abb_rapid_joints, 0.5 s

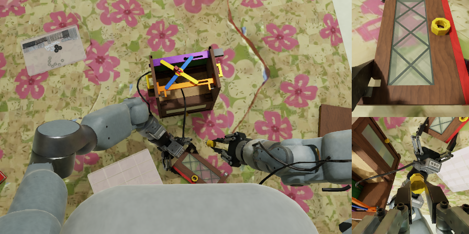R joints 30 30 -123 129 -134 14 -18, 264 -108 250, 29 50 -82, -95 23 -20, 17. L joints 24 -78 70 -34 -17 -40 52, 234 -47 5, -50 -62 -60, -77 64 -1, 97. Camera 97 6 1200, 26 0 -97, -2 -100 0
T_ROB_R: MoveAbsJ [30.1,30.3,-123.0,129.2,-134.0,14.5,-18.0], vmax, fine, tool0;
T_ROB_R: g_MoveTo 17.3;
T_ROB_L: MoveAbsJ [24.1,-78.4,70.0,-34.3,-17.1,-40.0,52.3], vmax, fine, tool0;
T_ROB_L: g_MoveTo 97.0;

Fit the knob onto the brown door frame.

T_ROB_R: g_MoveTo 0.0;
T_ROB_L: MoveAbsJ [16.1,-63.0,70.8,-70.8,-13.2,-12.5,47.7], vmax, fine, tool0;
T_ROB_L: g_MoveTo 56.4;
